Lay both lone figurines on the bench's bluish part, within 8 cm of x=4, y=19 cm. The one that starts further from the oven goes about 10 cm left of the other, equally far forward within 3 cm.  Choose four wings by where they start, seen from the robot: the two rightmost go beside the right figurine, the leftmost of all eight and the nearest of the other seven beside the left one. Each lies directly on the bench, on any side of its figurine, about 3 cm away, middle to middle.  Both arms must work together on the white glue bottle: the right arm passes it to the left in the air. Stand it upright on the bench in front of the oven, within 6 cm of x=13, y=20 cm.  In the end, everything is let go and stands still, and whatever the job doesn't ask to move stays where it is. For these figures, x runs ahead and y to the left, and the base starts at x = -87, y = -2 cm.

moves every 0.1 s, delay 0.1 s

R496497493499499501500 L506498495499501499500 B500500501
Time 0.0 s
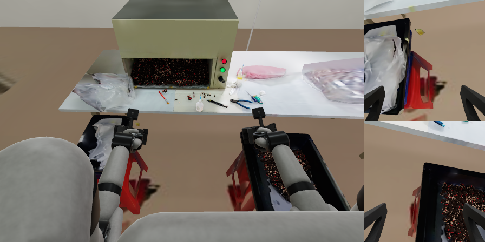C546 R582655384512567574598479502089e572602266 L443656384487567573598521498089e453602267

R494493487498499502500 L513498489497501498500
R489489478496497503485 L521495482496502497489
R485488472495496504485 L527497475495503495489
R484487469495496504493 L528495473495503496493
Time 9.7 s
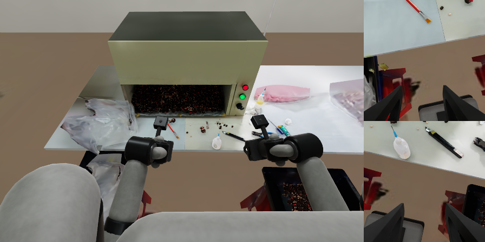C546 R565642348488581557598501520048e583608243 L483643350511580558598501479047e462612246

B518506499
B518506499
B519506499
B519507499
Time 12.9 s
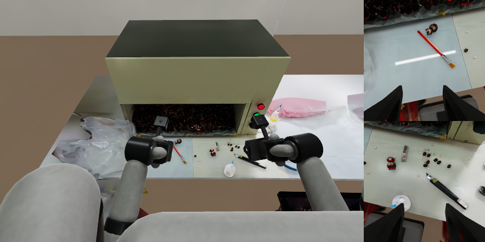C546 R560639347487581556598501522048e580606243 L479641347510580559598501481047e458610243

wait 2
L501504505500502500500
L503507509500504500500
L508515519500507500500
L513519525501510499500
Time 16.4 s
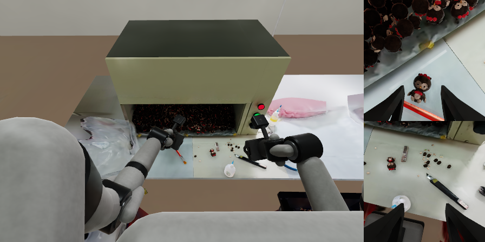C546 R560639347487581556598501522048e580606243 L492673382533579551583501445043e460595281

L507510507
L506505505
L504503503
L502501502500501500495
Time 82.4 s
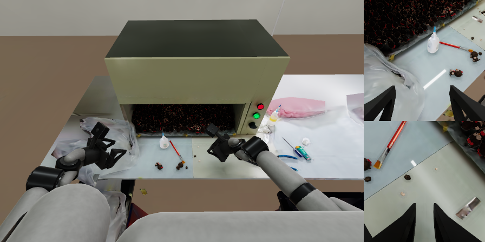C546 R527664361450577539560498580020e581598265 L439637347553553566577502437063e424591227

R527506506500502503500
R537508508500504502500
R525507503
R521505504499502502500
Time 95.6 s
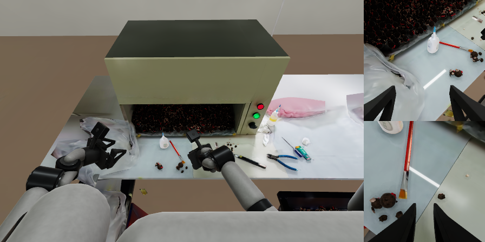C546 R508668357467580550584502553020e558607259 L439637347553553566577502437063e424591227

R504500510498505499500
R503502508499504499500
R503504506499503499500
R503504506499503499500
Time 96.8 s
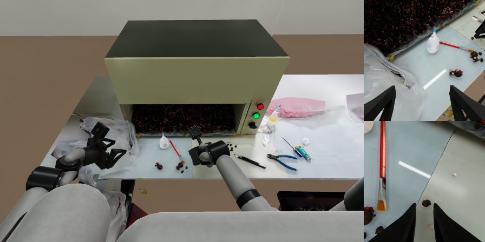C546 R511673362474583549590502545020e551606264 L439637347553553566577502437063e424591227

R500497503
R500497502
R500498502
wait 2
R500501501
R500503502
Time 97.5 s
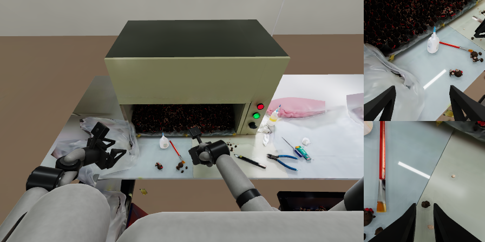C546 R511672362474583550590501544020e551606264 L439637347553553566577502437063e424591227

R500507502
R500510502
R499510501
R499509501
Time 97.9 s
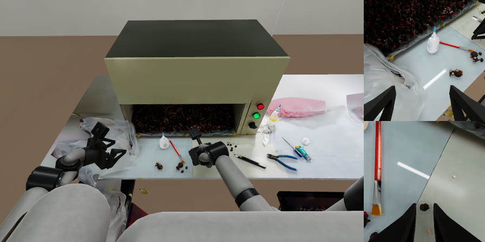C546 R511675363475583550590501544020e551606265 L439637347553553566577502437063e424591227

R499505501
R500503501
R499501501500500501495
R500501501500500500495
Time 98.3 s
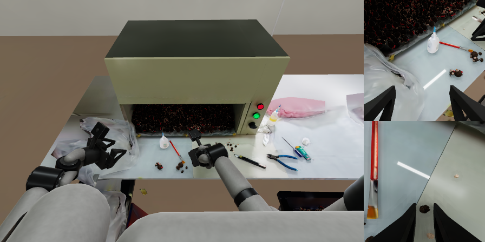C546 R511677363475583550590501544019e550606266 L439637347553553566577502437063e424591227

R499501500500500500491
R499500500500500500493
R499500500500500500495
R500500499500500500495
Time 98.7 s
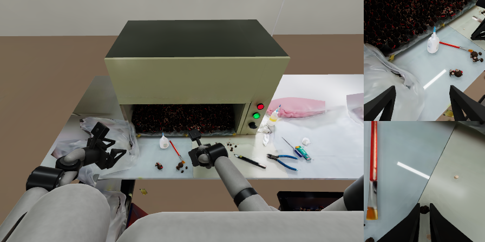C546 R511677363475583550590501544011e550605266 L439637347553553566577502437063e424591227

R500501499500500500495
R500497499500500500505
R500492498
R501483497
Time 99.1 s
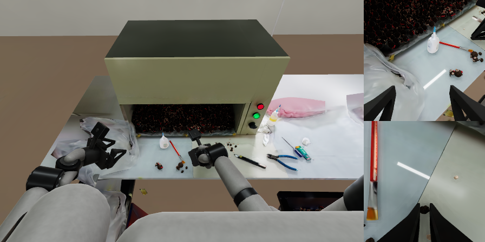C546 R511676364475582551590501544011e550606266 L439637347553553566577502437063e424591227

R502479495
R501485493
R501491493
R500499493
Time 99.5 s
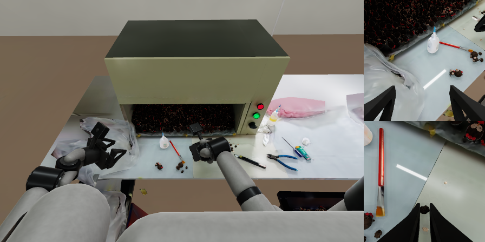C546 R512668364475582552590500544011e552606265 L439637347553553566577502437063e424591227

R499502494
R499503495
R499503495
R499502496
R499503495
R499503495
R499503495
R498502496
R498502495
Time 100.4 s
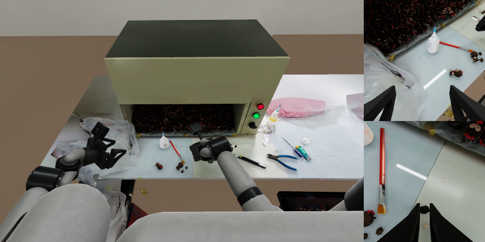C546 R512668364475582552590500544011e552606264 L439637347553553566577502437063e424591227

R499502497
R500502497
R500502497
R500501497
R499501498
R499501498
R499501498
R499501498
R499501498
R499501498
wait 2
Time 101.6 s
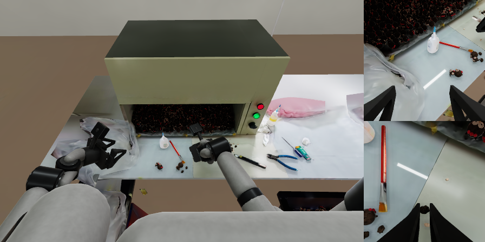C546 R512668363475582551590500544011e552606264 L439637347553553566577502437063e424591227

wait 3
R495500498500498500500
R490500496
R479500491500494500500
R471500488500492500500
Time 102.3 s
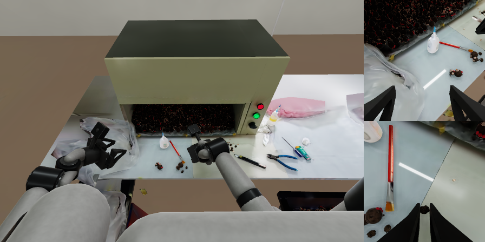C546 R508668361473582550589501546011e552606264 L439637347553553566577502437063e424591227

R478501491500494500500
R482501493500495499500
R475501490500493499500
R464500486500490500500
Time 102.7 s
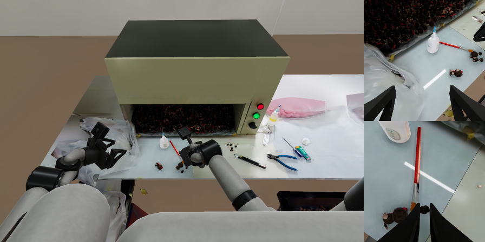C546 R499668357469582548584501554011e551606264 L439637347553553566577502437063e424591227

R479500494500494500500
R480500495500494500500
R474498493501493500500
R463497488501490500500
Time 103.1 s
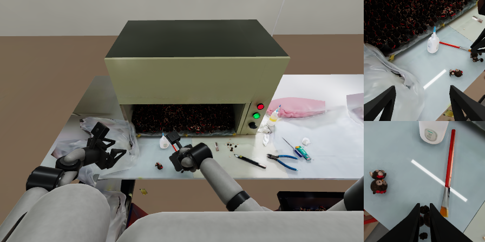C546 R488668352465583544579501562011e549606264 L439637347553553566577502437063e424591227

R476498494501494500500
R479500496501494500500
R473501494501493500500
R468501491500491500500
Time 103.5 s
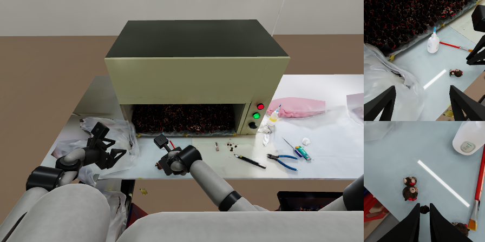C546 R478668347461583540572501569011e546605266 L439637347553553566577502437063e424591227

R473503494501493501500
R481506499502495500500
R486509497501496500500
R490510499500497500500
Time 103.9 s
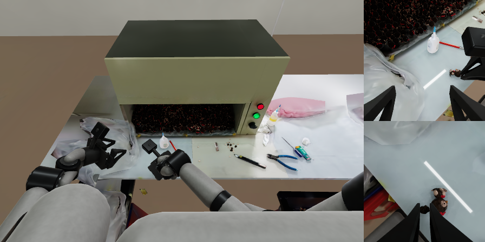C546 R468671344457583537566501575011e542603267 L439637347553553566577502437063e424591227

R495509502
R497509502
R499507504
R499505503
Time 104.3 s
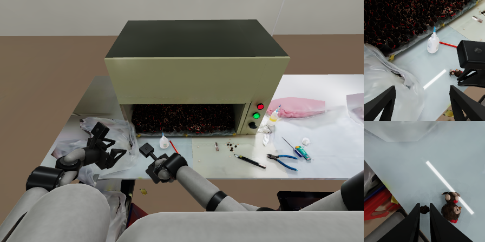C546 R466674343456583536565501576011e540603268 L439637347553553566577502437063e424591227

R500504503
R500506503
R500507503
R500505503
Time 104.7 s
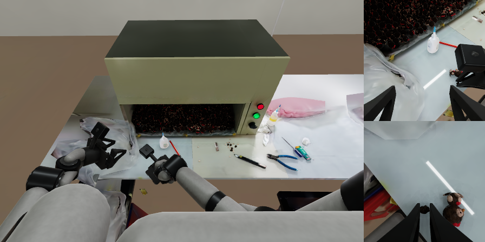C546 R465676343456583536565501576011e539602269 L439637347553553566577502437063e424591227

R500502503
R500500503501499500514
R500500503501499500509
R500501503501499500505
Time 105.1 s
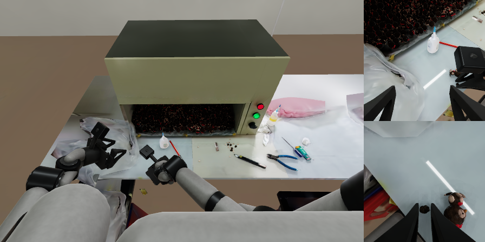C546 R465677343456582536565501576017e539602269 L439637347553553566577502437063e424591227

R501501503
R501501502
R500500503
R500500503
R500500503
R501500503
R501500503
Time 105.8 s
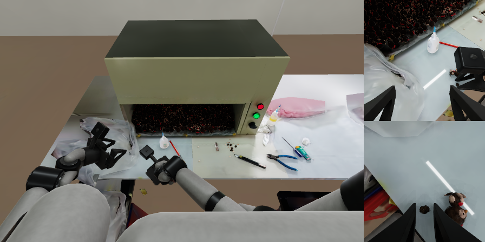C546 R465677343456582536565501576020e539602269 L439637347553553566577502437063e424591227

R501500502
R500499502
R500500502
R500500502
R500500502
R501500502
R500500502
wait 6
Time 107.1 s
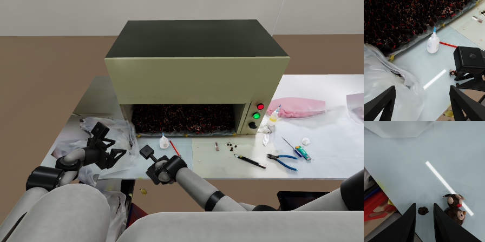C546 R465677343456582536564501577020e539602269 L439637347553553566577502437063e424591227

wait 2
R501495500
R501490500
R503479501
R504473500499501500500
R517474504500505500500
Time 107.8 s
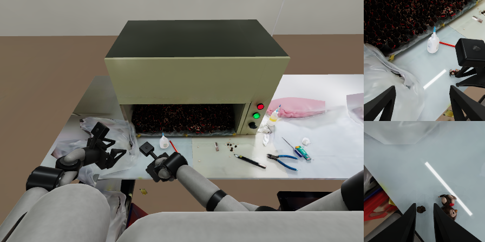C546 R466672344456582537565500576020e540603269 L439637347553553566577502437063e424591227

R527478507500509500500
R536491506499511499500
R539503504498512499500
R539507503498512499500
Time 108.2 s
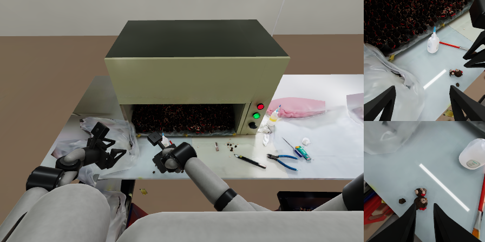C546 R476663349460581542573500569020e545604266 L439637347553553566577502437063e424591227

R524505500499507500500
R523503501499507500500
R530503504499510500500
R539504508499512500500
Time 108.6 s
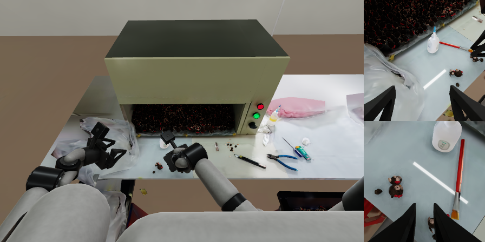C546 R487664352465582546581500559020e547606262 L439637347553553566577502437063e424591227

R526505502499508500500
R525505501499508500500
R530503503499510500500
R539503507499512499500
